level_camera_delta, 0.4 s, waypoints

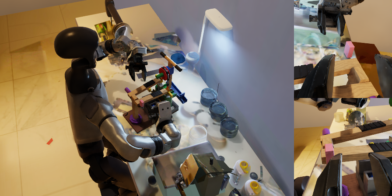R 22 844 720, -40 7 92, 92 8 39, 26. L -29 810 825, 18 14 -98, -95 -25 -20, 37. Camera 1028, 0 75 67, 100 0 0

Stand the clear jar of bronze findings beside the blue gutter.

R535491525500535513517 L500500500500500500501
